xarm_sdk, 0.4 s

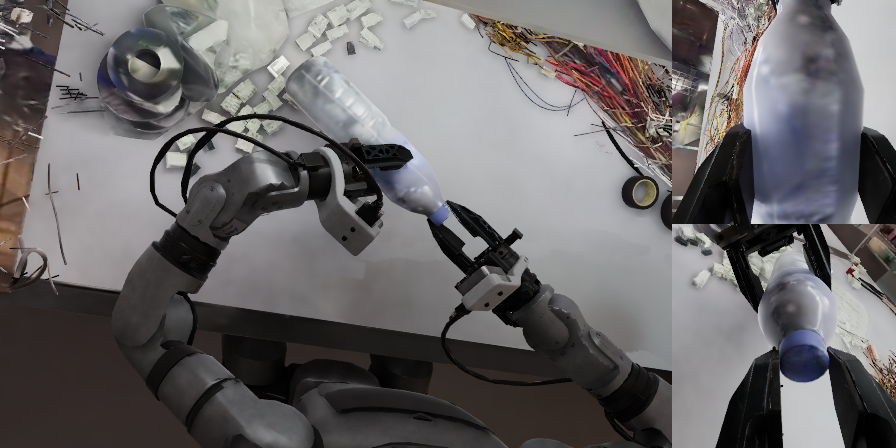R 247 -38 130, 56 78 -30, 78 -37 51, 25. L 290 26 109, 24 -90 -36, -60 15 -78, 48. Camera 270 259 869, -7 -23 -97, 19 -96 21
right.set_servo_cartesian([246.6, -37.5, 129.8, 120.5, -54.0, 118.9])
right.set_gripper_position(268)
left.set_servo_cartesian([289.7, 25.6, 109.3, -114.5, -30.4, -152.3])
left.set_gripper_position(515)

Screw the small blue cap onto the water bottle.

right.set_servo_cartesian([246.6, -37.6, 128.9, 121.3, -54.2, 118.2])
right.set_gripper_position(480)
left.set_servo_cartesian([287.6, 24.6, 109.9, -114.2, -30.3, -153.2])
left.set_gripper_position(55)
